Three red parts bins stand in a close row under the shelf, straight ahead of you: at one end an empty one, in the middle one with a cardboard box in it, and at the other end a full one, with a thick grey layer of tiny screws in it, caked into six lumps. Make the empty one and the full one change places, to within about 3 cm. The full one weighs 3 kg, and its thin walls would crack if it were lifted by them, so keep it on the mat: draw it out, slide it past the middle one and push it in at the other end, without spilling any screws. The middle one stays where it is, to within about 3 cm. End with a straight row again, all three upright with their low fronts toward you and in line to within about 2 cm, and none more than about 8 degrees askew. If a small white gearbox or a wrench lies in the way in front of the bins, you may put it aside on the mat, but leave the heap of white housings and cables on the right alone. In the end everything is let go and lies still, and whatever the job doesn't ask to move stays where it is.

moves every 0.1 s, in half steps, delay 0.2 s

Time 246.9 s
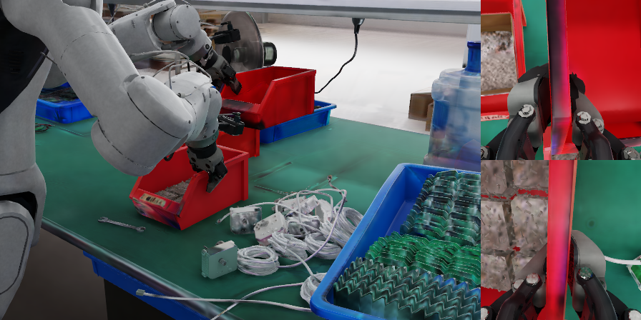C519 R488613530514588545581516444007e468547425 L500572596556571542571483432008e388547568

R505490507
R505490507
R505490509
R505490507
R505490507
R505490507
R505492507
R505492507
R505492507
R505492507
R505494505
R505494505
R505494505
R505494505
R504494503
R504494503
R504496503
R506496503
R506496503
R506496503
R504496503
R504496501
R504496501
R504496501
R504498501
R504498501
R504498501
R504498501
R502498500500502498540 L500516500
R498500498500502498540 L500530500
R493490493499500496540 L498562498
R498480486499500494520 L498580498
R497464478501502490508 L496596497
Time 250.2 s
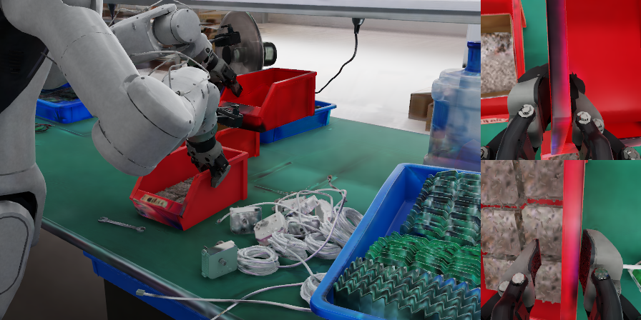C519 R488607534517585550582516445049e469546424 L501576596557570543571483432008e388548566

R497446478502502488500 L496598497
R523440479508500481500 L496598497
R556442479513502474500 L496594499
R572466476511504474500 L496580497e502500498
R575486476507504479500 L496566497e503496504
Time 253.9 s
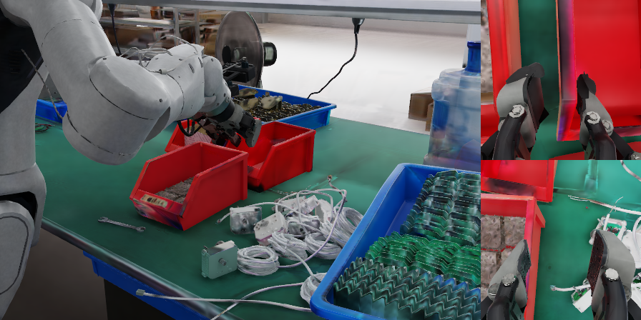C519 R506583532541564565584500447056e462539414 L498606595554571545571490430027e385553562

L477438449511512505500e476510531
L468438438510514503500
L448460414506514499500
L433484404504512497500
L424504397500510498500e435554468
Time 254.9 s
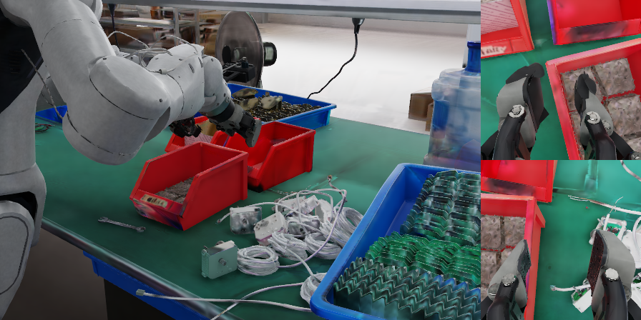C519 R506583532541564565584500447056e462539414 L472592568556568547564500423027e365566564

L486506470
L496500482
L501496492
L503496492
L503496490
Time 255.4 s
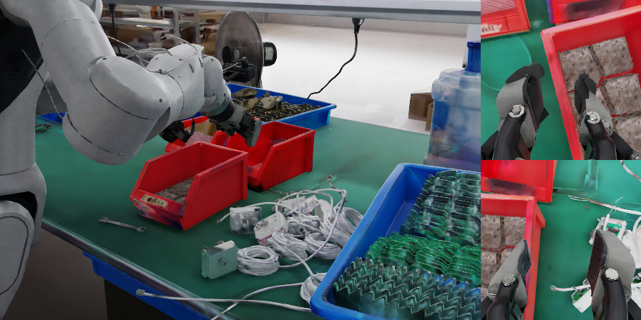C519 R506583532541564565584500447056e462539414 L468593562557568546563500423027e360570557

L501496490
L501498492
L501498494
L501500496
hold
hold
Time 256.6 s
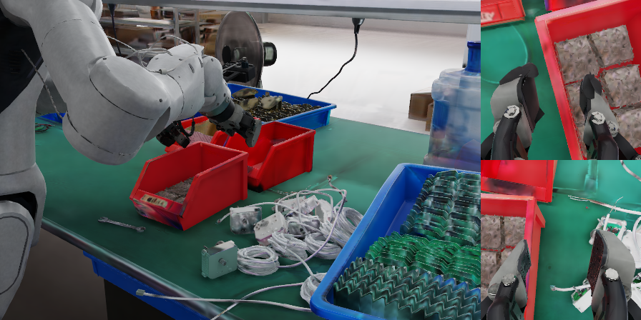C519 R506583532541564565584500447056e462539414 L467598560552574542563500422038e361570555

L495560505484496518500
L499546504490496513500
L501534508491496511500
L501518504495498507500
L501504508
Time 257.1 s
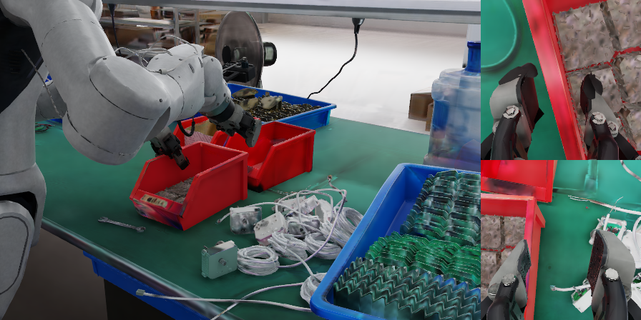C519 R506583532541564565584500447056e462539414 L465612559539586532565499424039e363569550

L501500504
L501500504
L501500504
L501500504
L501498504
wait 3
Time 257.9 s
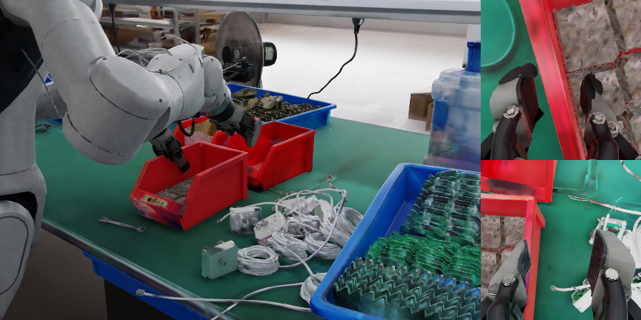C519 R506583532541564565584500447056e462539414 L465612560538587532565500424039e364569550

L500500500500500500461
L500500500500500500461
L500500502500500500473
L498502502502500500481
L498502502502500500481
L498502502502500500481
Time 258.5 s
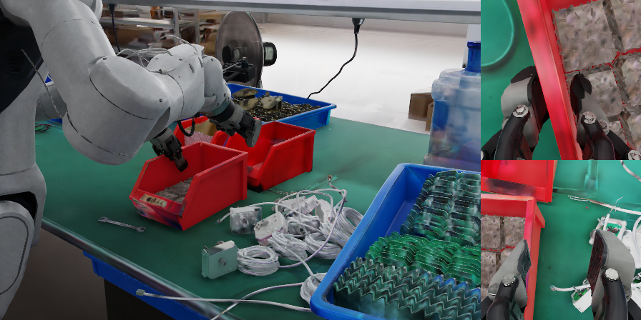C519 R506583532541564565584500447056e462539414 L465612559538587532566499425019e364568550

L498502502
L498502502
L498500502
L498500502
L500494502
L500486502
L502480500
L506474497
L506476499
L506476501501500494490
L505478505501498494490
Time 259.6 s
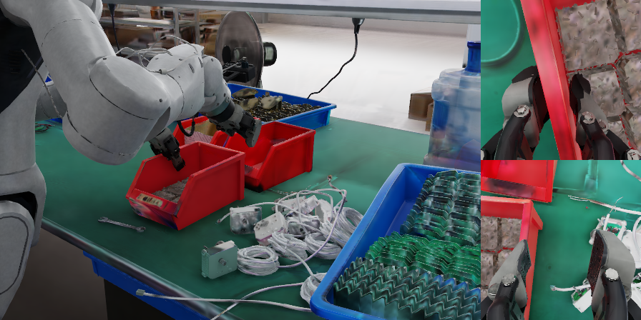C519 R506583532541564565584500447056e462539414 L463612560535588532566501425017e364569550

L501480510501498494490
L498480514503496494490e489504491
L494482519503496494490e485506480
L491482523503496494490
L488482528503496494490
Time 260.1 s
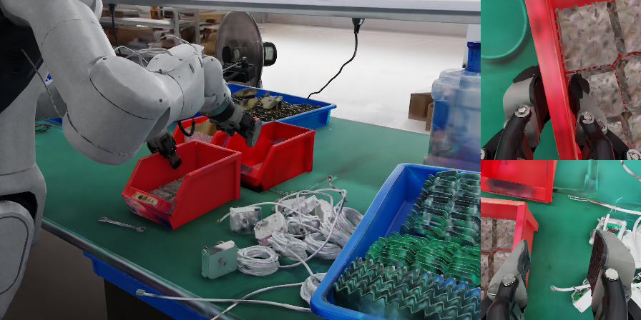C519 R506583532541564565584500447056e462539414 L461611561536587533567500426016e362569550

L482482535503494496490
L481484537503494496490e476508485
L479484539503496496490e473508475
L477486537503498496490
L475486540503498496490
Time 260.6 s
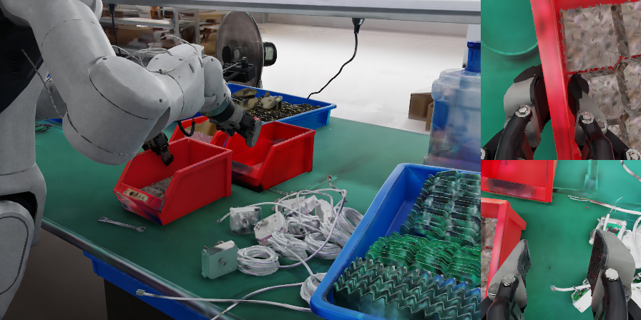C519 R506583532541564565584500447056e462539414 L455611567535587534569500428014e355572548

L475486542503498496490
L475484540503498496490e474506483
L475484540503498496490e475504479
L475486540503496496490
L475486542503498496490
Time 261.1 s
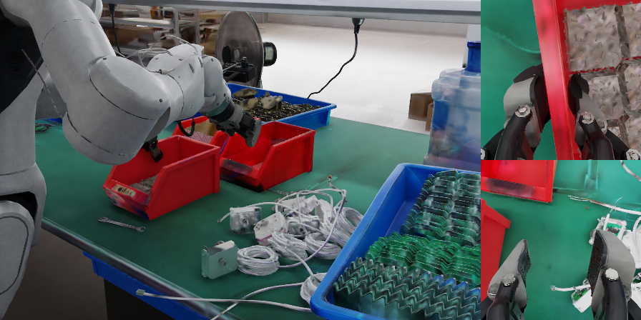C519 R506583532541564565584500447056e462539414 L447611574536587534569500428015e348573546

L476484544503498496490
L474484544503498496490e477502493
L476484544503498496490e478502487
L474486544503496496490
L474484544505496495490
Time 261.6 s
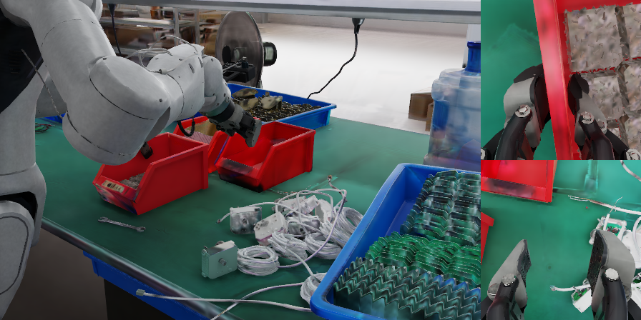C519 R506583532541564565584500447056e462539414 L440611580536587533569499427015e343574545

L474484546505498495490
L474484546505498495490e483500490
L472484546505496495490e484500484
L472484544503496496490
L472484546504496497490
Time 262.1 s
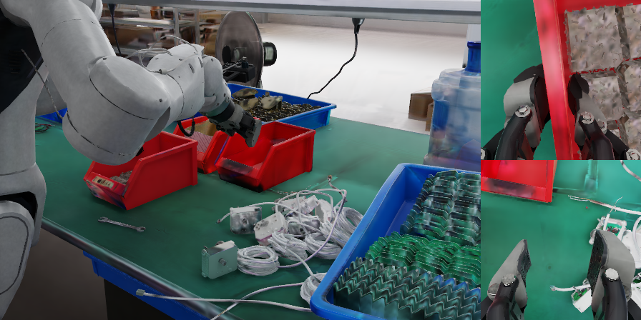C519 R506583532541564565584500447056e462539414 L432611587536587533569499428014e336575545

L470484548506496497490
L470484546506498497490
L470484546505498495490e485500494
L470484546505496495490e487498490
L470484546503496496490
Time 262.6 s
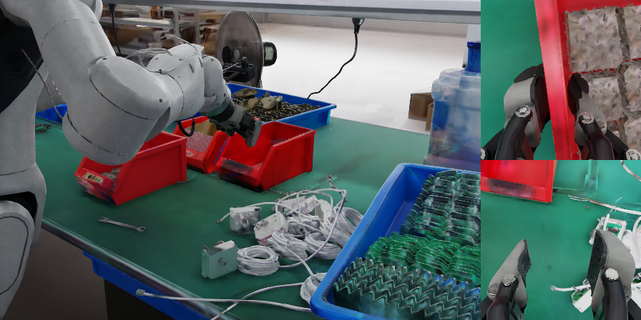C519 R506583532541564565584500447056e462539414 L425611594536587533569499427014e332575545

L472484546504496497490
L468484549506496497490
L468484547506496497490
L468484549506498497490
L468484549506498497490
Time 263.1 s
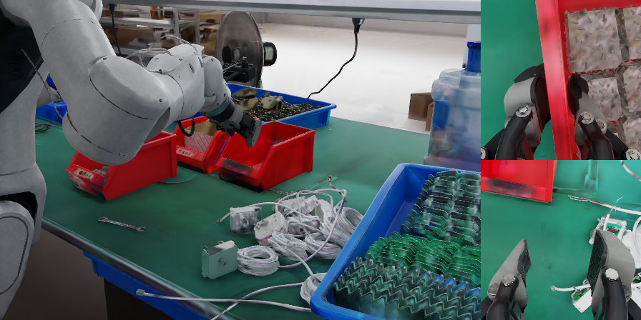C519 R506583532541564565584500447056e462539414 L417611601537587533569498428014e327574545

L466486549506496497490
L466486549506496497490
L466486549508496499490
L464486549508496499490
L466486549506496499490
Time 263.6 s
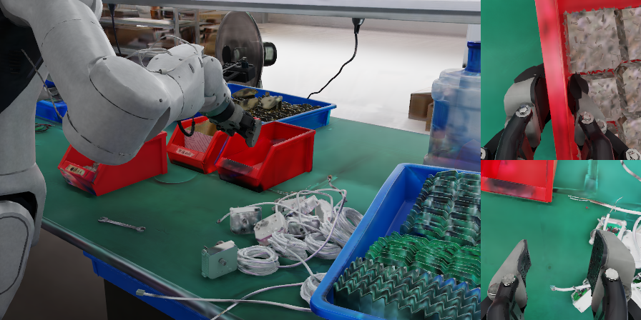C519 R506583532541564565584500447056e462539414 L411611607537587532569498427014e322573547

L464486549506496499490
L464486549506496499490
L464486549506496497490
L466486547506496497490
L470486544506496499490e475492522
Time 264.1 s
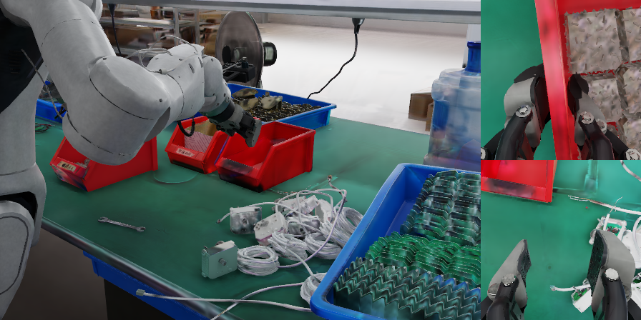C519 R506583532541564565584500447056e462539414 L403611615537587533569498428014e317572549

L475486540506498499490e477492523
L478486535506498499490
L482486533506496499490
L486486530506496499490
L488486528506498497490e482492518
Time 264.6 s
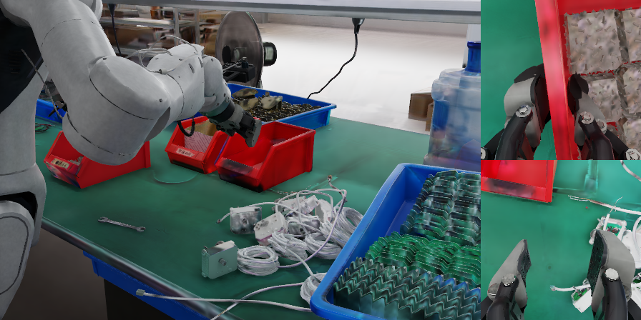C519 R506583532541564565584500447056e462539414 L397611620537587533569498428014e313571552

L486486528506498497490e479492521
L484486530506498499490
L489486526506498499490
L495486523506496499490
L496486519506496499490
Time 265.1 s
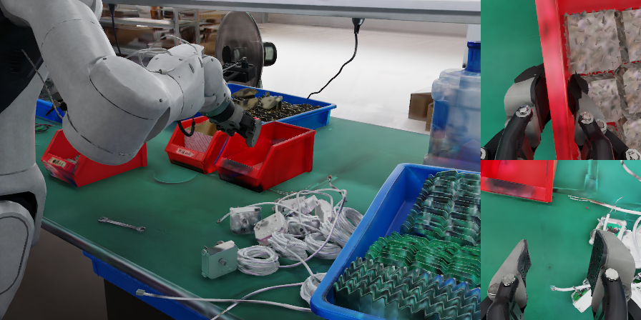C519 R506583532541564565584500447056e462539414 L395611622537587533569498428014e310570554

L496486519506496499490
L498486518506498499490
L498486518506498499490
L498486518506498499490
L498486518506498499490
L496486519506498499490
L498486518506498499490
L498486518506496499490
L498486518506496499490
L498486518506498499490
L498486518506498499490
L498486518506498499490
L499494510506498499540
L500502502506498499540
L497488494509496491539
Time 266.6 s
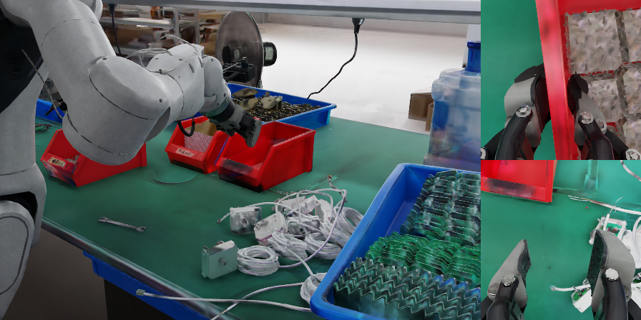C519 R506583532541564565584500447056e462539414 L395610623537586534569499428020e309569553

L496474484512498484520
L489446481521498475507e442474445
L485430478528496470500e430462427
L478446456539514487500
L478468438545528506500
